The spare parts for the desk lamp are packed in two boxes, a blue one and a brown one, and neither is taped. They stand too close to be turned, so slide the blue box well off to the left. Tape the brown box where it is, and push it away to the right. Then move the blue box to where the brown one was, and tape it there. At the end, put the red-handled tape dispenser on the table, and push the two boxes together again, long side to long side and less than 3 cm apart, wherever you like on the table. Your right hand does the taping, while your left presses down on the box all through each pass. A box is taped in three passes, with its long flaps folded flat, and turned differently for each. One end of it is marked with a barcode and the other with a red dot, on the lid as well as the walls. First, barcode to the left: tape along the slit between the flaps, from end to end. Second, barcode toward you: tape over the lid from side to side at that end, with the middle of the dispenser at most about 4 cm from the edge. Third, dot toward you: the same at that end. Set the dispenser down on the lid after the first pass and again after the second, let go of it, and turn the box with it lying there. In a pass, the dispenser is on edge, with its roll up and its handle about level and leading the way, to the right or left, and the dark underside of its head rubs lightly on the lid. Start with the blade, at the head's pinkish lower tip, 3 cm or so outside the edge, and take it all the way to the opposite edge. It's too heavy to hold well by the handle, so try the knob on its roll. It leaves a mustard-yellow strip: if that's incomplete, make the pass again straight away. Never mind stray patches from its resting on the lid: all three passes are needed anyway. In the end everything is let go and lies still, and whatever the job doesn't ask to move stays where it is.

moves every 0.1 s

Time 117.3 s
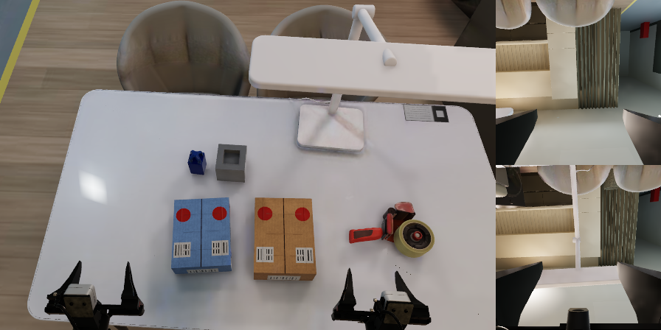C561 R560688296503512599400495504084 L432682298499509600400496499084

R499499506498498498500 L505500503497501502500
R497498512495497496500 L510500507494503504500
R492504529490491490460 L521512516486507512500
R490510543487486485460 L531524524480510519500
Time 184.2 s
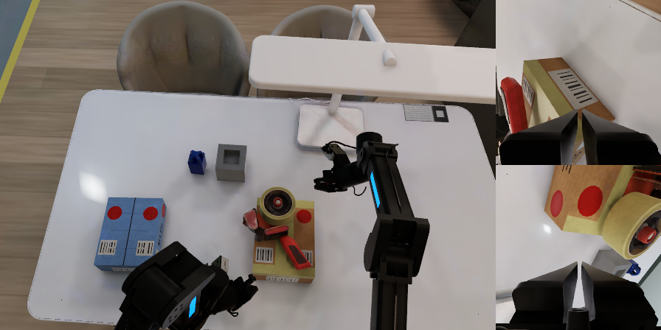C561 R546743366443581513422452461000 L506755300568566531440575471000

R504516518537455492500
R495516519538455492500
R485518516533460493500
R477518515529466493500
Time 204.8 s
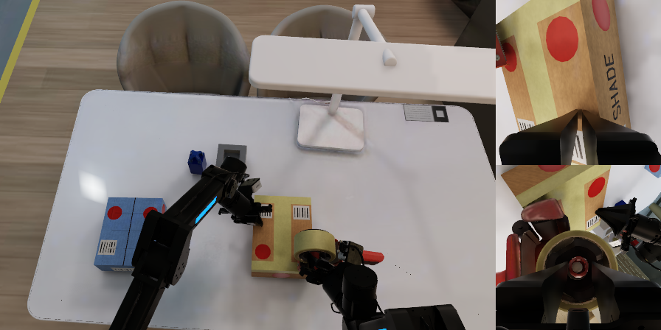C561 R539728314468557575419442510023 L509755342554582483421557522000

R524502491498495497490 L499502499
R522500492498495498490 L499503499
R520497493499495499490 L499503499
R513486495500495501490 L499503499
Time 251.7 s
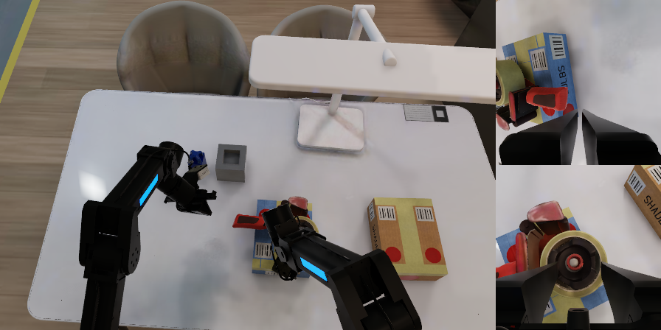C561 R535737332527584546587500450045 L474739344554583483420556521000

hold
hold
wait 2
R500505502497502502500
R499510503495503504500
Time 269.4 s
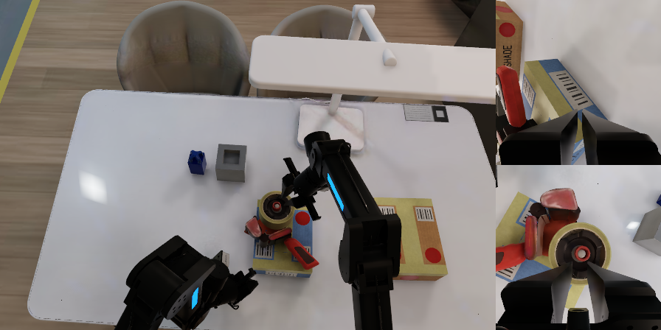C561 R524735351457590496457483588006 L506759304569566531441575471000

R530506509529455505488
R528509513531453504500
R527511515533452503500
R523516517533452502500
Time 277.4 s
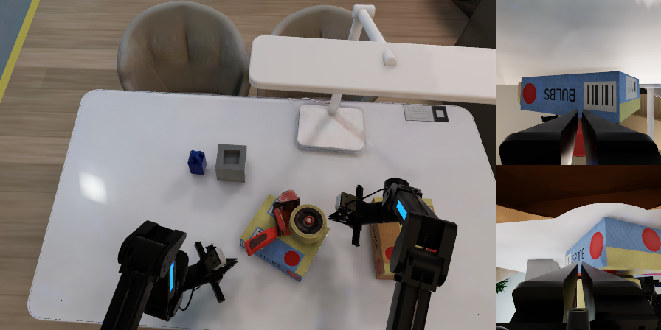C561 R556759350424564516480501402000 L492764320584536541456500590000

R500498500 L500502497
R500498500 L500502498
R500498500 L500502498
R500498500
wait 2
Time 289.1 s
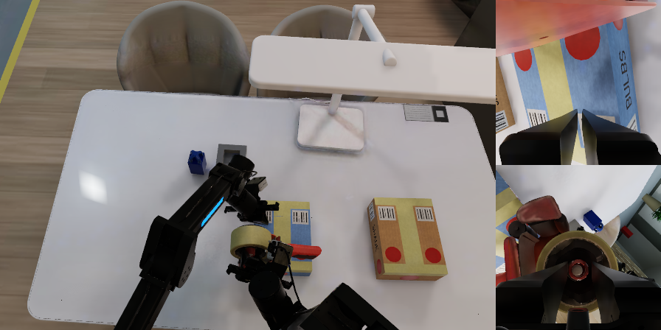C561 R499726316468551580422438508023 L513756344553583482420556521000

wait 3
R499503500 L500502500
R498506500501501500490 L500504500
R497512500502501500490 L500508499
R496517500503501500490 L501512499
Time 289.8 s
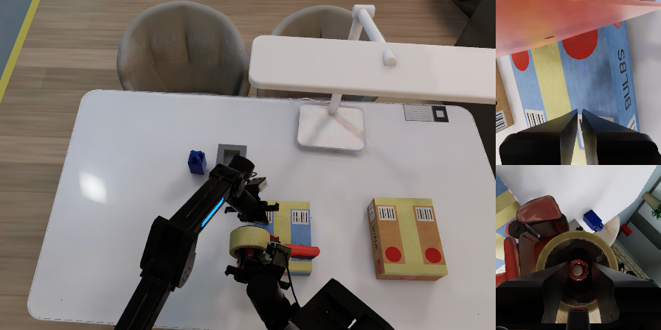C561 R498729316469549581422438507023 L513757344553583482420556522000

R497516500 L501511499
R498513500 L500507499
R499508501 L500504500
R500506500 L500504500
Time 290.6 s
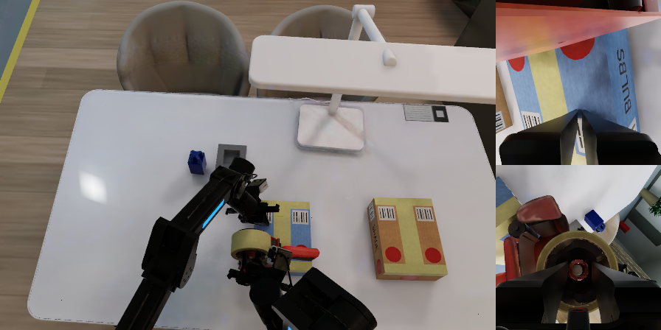C561 R500733316468546583423437506023 L513759344554582482421557522000

R530503496 L499503499
R532503496 L499503499
R533503495 L499503499
R533503495 L499502499
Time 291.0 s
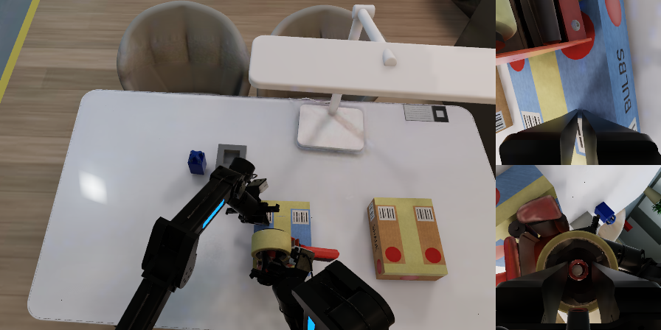C561 R513733316470547583423437507023 L513759344554582482421557522000

R532502494 L499502499
R532503494 L499502499
R531503494 L499502499
R530503494 L499502499
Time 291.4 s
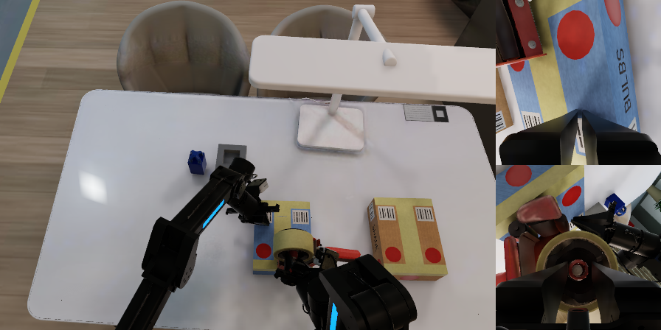C561 R527733316471547583423437508023 L514759344554582483421557522000

R529502493499497498490 L499502499
R529502493499496496490 L498502499
R529501493499496495490 L499502499
R528501493499496495490 L499502499
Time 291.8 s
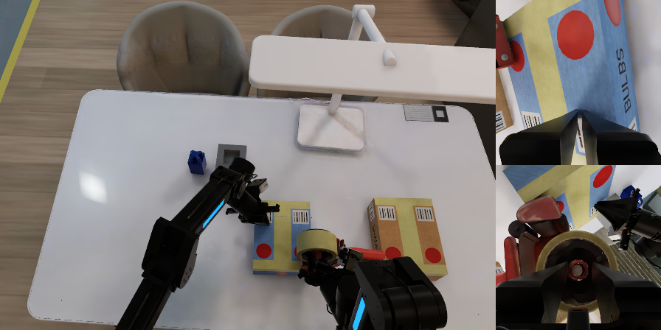C561 R541733316476549584419442510023 L514759344554582483421557522000

R524499492499495497490 L499502499
R523497492499494499490 L499502499
R515488493499493500490 L499502499
R506483493499494501490 L499502499
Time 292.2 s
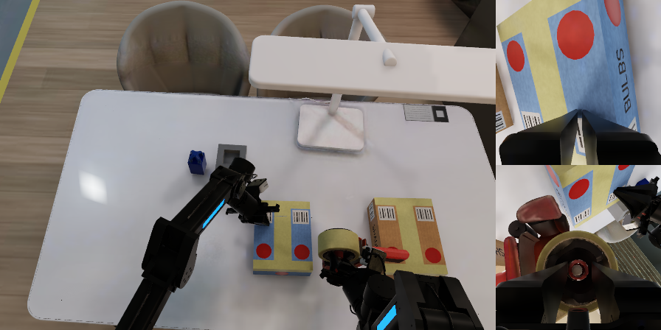C561 R553729316478550584416446510023 L514759344554582483421557522000

R500483494499494502490 L499502499
R494491493498493503490 L498496499
R491496493497494504490 L499491499
R492497495499495503490 L499488499
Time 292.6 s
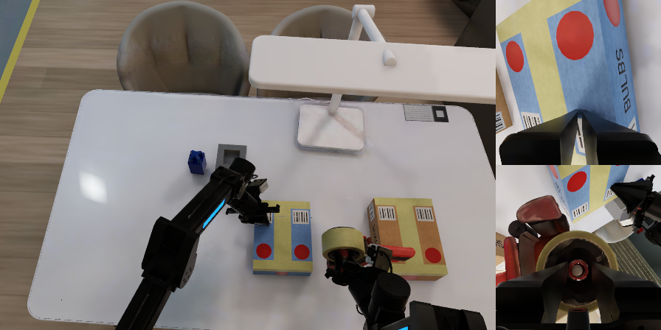C561 R554725315477551583416447509023 L513759344553583483420556522000

R492495497500495503490 L499485499
R492495498500496503490 L500483501
R492495498500496504490 L502480503500499497500
R493495499500496504490 L504478504501499496500
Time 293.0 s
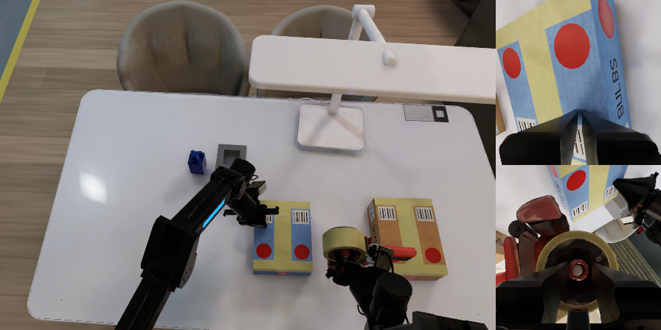C561 R554724314477551583416447510023 L511759342549585481418553521000

R493495499501496503490 L506475506502500495500
R492496499501495503490 L507477507502500494500
R492497499501495503490 L507480506501500495500
R491498498500495504490 L506482505501500495500
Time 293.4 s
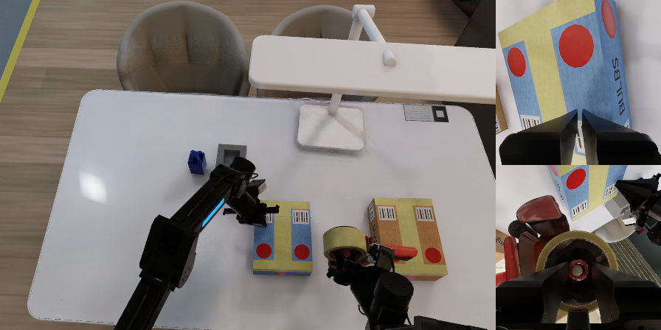C561 R554724314477551583416447510023 L511757342549585482417552521000

R491497499501495504490 L506483505501500495500
R491497499501496503490 L506485505501500495500
R493497500501497502490 L507483506502500494500
R497498500 L506485505501500495500
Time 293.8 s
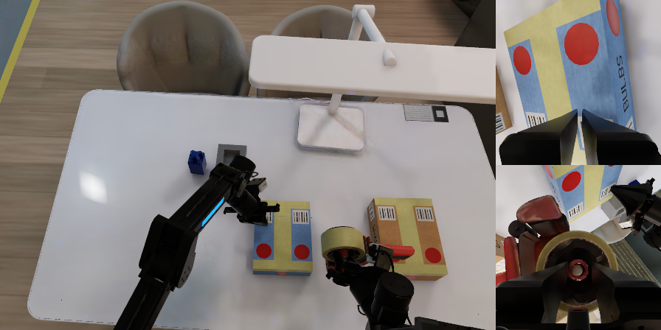C561 R553723314474551582417445507023 L512754343551584482419554521000

R498499500 L504491504501500496500
L500497501
hold
hold
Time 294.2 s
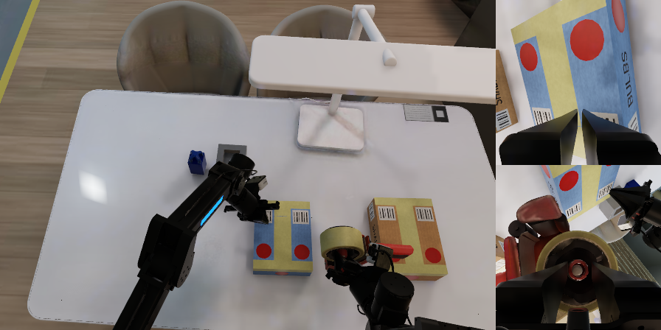C561 R553723314473550582417445506023 L513753343553583483420556521000

L501499501
hold
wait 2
R500489501499500501490 L489496498502500501500
R499478502498500502490 L478493496504501502500
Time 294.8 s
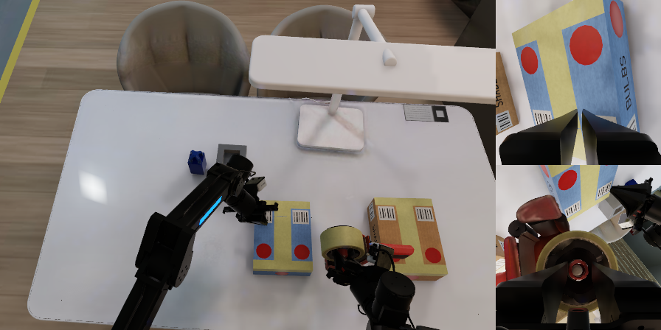C561 R553720314473550582417444507023 L511752342553583483420556522000

R490466514492502511490 L457485497511501504540
R481462523485504519490 L441482496518501506540
R463474527477507526490 L433479497522502507540
R452490527472510529490 L434479499524503507540
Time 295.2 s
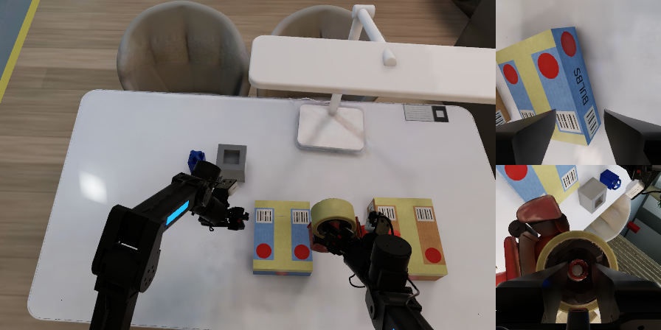C561 R542706325464555575433429520023 L489744337547588498417545532051

R442503525468512529490 L434480496524503508540
R441506525467514527490 L434479495523503508525
R441505527467516524490 L433478496523503508508
R441504528467518521490 L433478496523504509500
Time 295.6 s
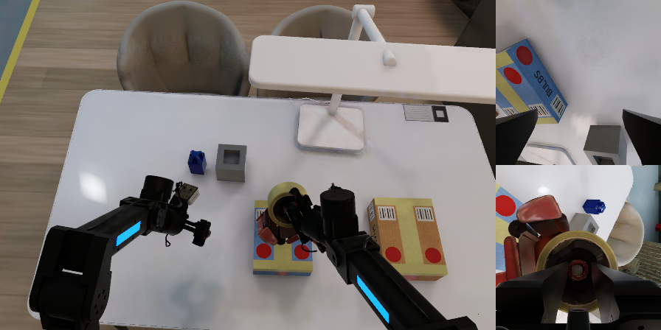C561 R518706337453568557462427557023 L463736333538590522414526544083

R442513525466519518490 L433478494523504509500
R444523520464520516490 L433477494523504509500
R450540513462520513490 L434478494519503508500
R454550508461521511490 L437478494516503506500
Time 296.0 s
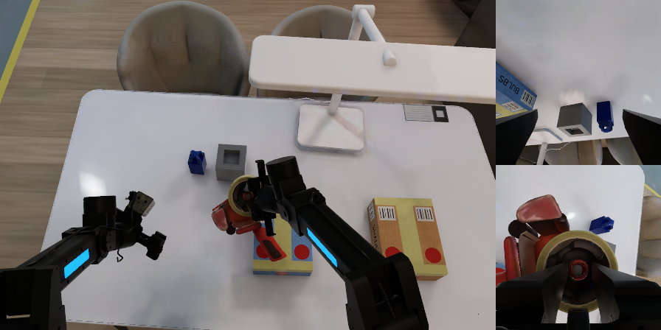C561 R495715347450577539491451586023 L436727329529585543413505550083

R457556505462521508490 L443479491510503503500
R457557502462521506490 L446480490505503501500
R464555499467518503490 L461485490
R472554494471516502490 L473489492
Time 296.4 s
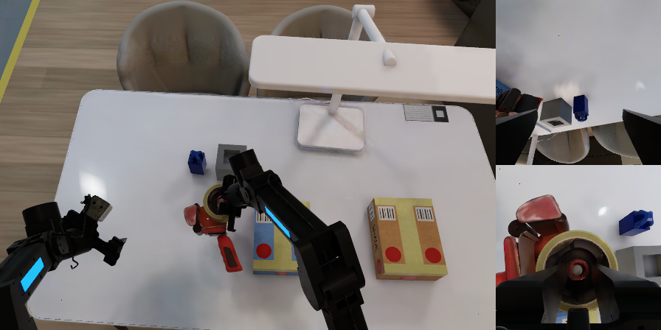C561 R478736352451585521514484598023 L417721325528583549414499551083

R487551490479510500490 L491495495
R496548488486505499490 L499498498
R501536488491502499490 L503499499
R502525490493502499490 L503499500
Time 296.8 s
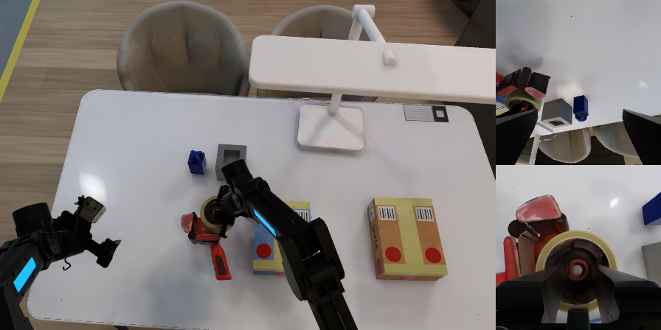C561 R475751352452586516520493598023 L415720324529583548415499552083

R502513491494501500490 L502499500
R503508490493501499490
R503506488493501499490
R503505487492501499490
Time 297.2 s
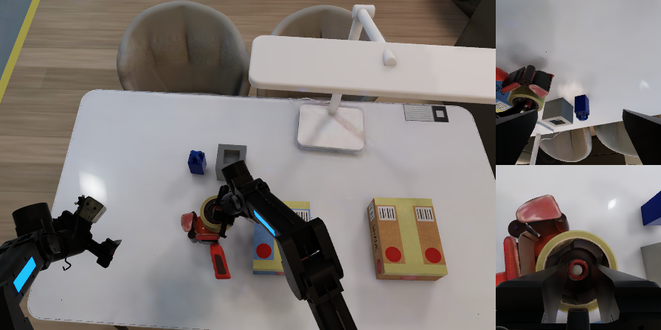C561 R475752353452586517520492598023 L415720324529583548415500552083

R503506487492501499490
R503506487492501499490
R502508489494500499490
R501510492496500500490
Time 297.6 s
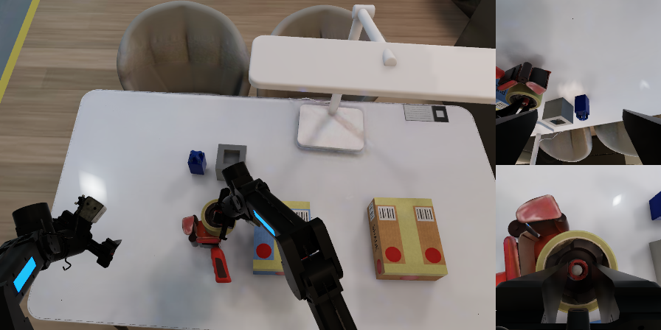C561 R476754350453587514521496598023 L415720324529583548415500552083

R500515496
R500519497
R501518497
R501513498
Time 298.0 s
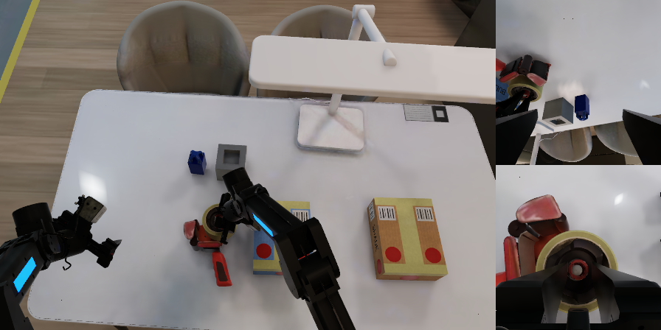C561 R476760349453587512521498598023 L415720324530583548415500552083

R500506499
hold
R500501499499500499524
R500501498499500499524
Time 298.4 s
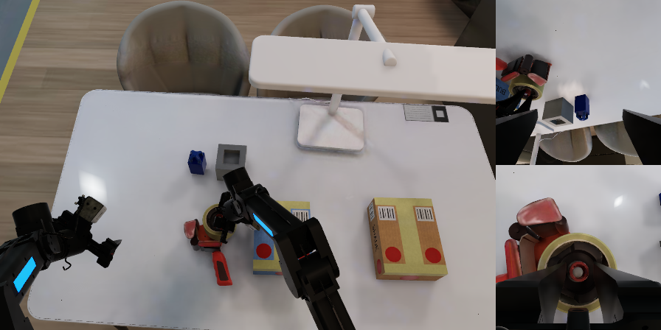C561 R476760350452587513521497598027 L415720325530583548415500552083

R502503497499500499519
R507509494498501496500
R507508496498501496500
R505505498499501497500
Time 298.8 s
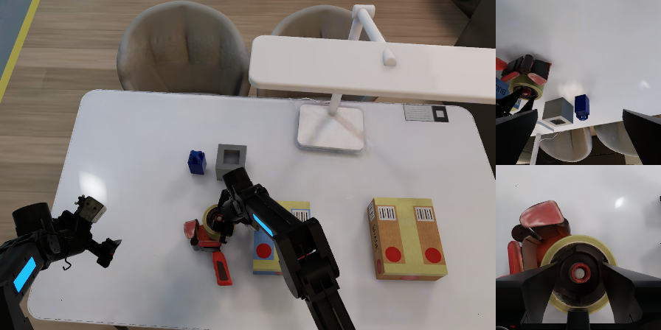C561 R475760350451586512521498598046 L415720324530583548415500552083

R503504499
R502489499
R502475499
R500477500
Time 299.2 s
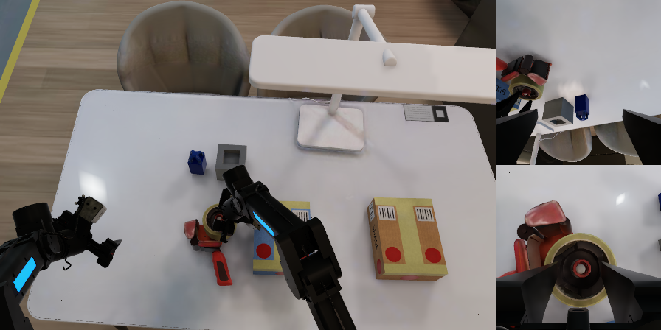C561 R476755349452587512521498598046 L415720324530583548415500552083

R499488501
hold
hold
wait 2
R505496497499499497500
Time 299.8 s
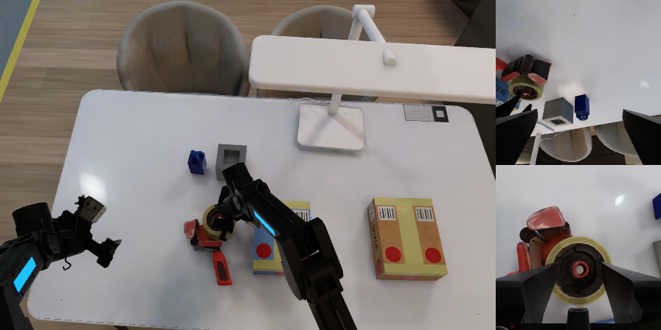C561 R476754349452587512521498598046 L415720324530583548415500552083

R509492495499498495500
R523494489497494483538
R536500483496490473538
R544509476494488467524
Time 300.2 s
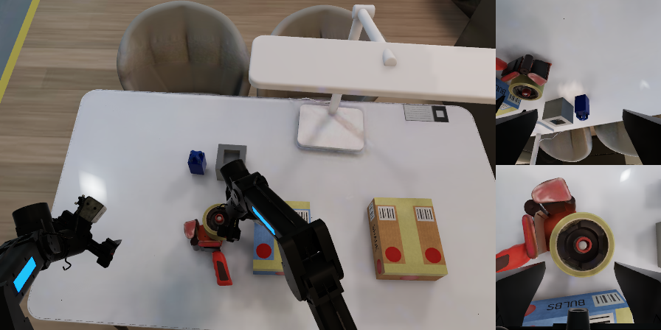C561 R485752346473596507514497599080 L415720324530583548415500552083

R546515473493487466506
R536514480495491476500
R526510486496495486500
R513505495499498495500
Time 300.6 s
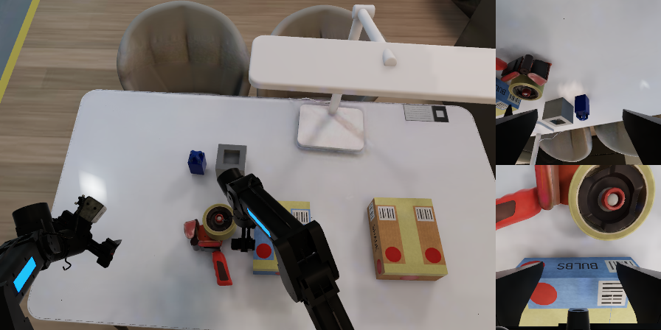C561 R497757339499600500504500600083 L415720325530583548415500552083

R507501498
R502499501
R501497503
R501497503
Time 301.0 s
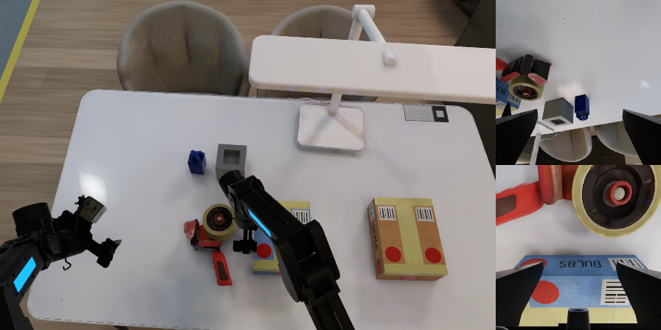C561 R497757338500600500503500600083 L415720325530583548415500552083

R501497502
R501497502
R501499501
hold
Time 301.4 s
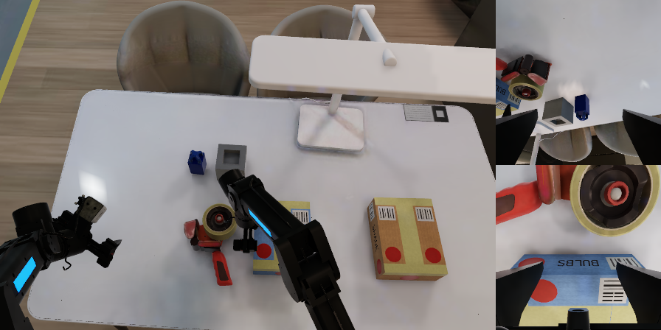C561 R498757339500600500503500600083 L415720325530583548415500552083

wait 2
R501506500
R500512500
R502521500
R505528499
R514522498
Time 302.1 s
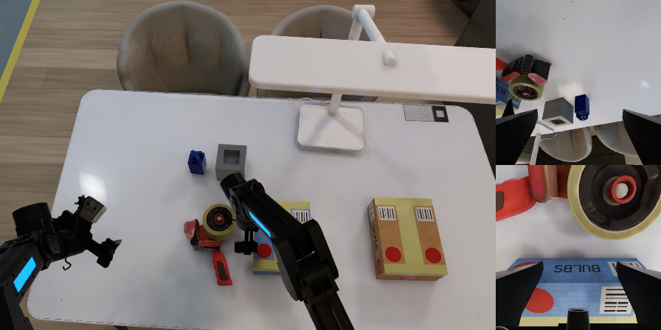C561 R499763339500600500502500600083 L415720325530583548415500552083

R520514498
R530506499
R537500502
R545501502
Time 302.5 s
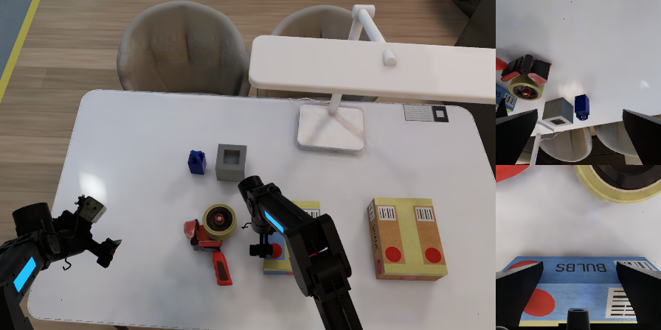C561 R510765338499600500503500600083 L415720325530583548415500552083

R548502500
R548502499
R548501500
R547501500
